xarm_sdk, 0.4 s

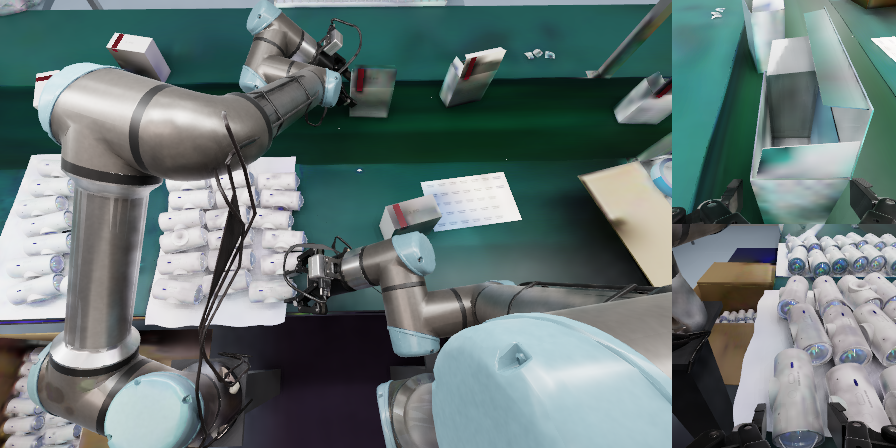R 219 99 60, -3 76 -64, 100 4 0, 54. L 760 -67 66, -2 -71 -71, -100 3 1, 87. Camera 67 7 783, 38 -2 -92, -2 -100 1
right.set_servo_cartesian([219.4, 98.6, 59.8, 179.9, -49.9, 92.5])
right.set_gripper_position(522)
left.set_servo_cartesian([760.0, -66.7, 65.8, 179.6, -44.9, -91.3])
left.set_gripper_position(845)

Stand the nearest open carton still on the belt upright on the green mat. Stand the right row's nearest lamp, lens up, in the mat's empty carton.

right.set_servo_cartesian([217.4, 102.2, 24.9, 179.9, -50.0, 92.6])
right.set_gripper_position(528)
left.set_servo_cartesian([760.4, -75.4, 58.8, 179.6, -44.9, -91.3])
left.set_gripper_position(569)
